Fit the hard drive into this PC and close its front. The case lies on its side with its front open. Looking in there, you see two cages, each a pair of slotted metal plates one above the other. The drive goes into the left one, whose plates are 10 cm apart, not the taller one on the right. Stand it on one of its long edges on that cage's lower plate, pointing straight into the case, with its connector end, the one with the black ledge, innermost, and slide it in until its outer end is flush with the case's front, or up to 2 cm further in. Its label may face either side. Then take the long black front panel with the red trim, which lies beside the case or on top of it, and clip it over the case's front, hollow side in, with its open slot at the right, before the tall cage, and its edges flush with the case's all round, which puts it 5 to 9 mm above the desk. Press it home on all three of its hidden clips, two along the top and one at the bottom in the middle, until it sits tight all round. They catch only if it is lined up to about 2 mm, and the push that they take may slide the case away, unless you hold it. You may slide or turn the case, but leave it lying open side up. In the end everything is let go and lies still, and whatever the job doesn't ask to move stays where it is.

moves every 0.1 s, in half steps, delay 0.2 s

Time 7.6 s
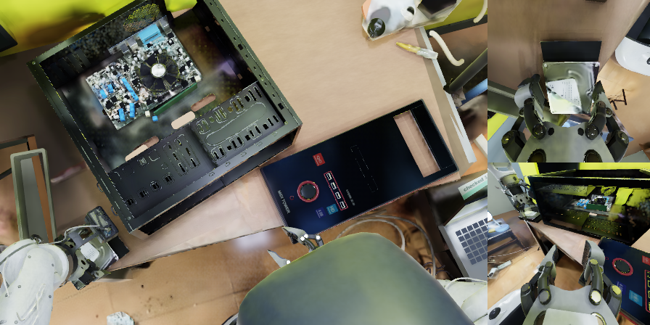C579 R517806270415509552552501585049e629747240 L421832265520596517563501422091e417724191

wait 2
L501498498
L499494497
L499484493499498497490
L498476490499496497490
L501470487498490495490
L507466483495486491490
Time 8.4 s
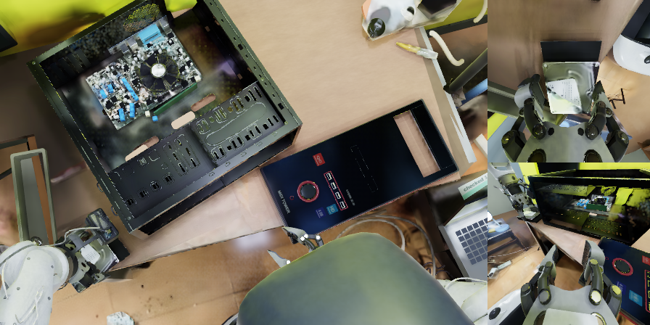C579 R517806270415509552552501585049e629747240 L422831263520597516563500422091e417723189

L514468476493482486490e482472480
L521470470492478484490e483472478
L526474463488476482490
L531476461486474481490
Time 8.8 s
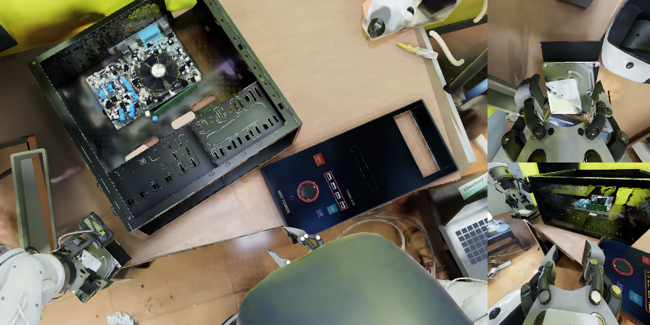C579 R517806270415509552552501585049e629747240 L425825258527595514571490430091e414720185

L534478460487472479490
L533476462487472479490
L533478466489472480490
L535480473491472479490
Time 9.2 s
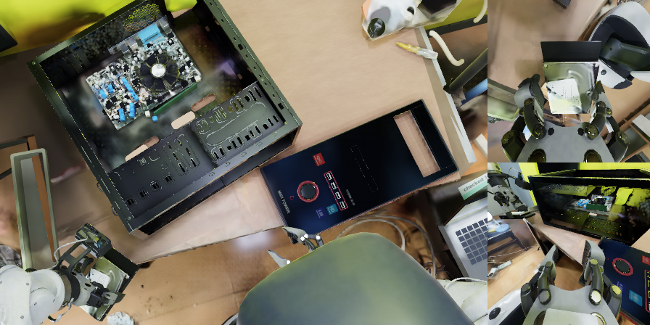C579 R517806270415509552552501585049e629747240 L432821249538592510581473448091e413716179

L537482483492472477490
L536482491495470476490
L537482504499470476490
L537486511501472477490
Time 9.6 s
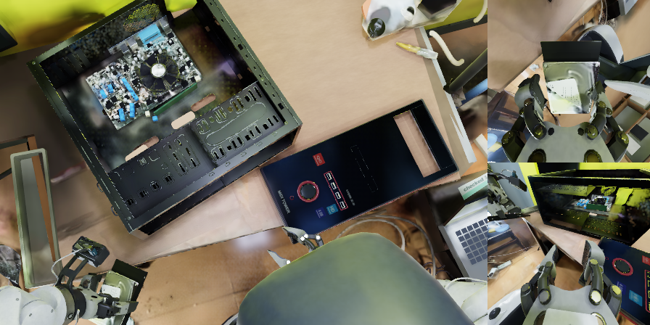C579 R517806270415509552552501585049e629747240 L439818244550586513584456468091e412714175

L538486518502472475490
L539486520502470475490
L537488522502468475490
L540486519504470476490
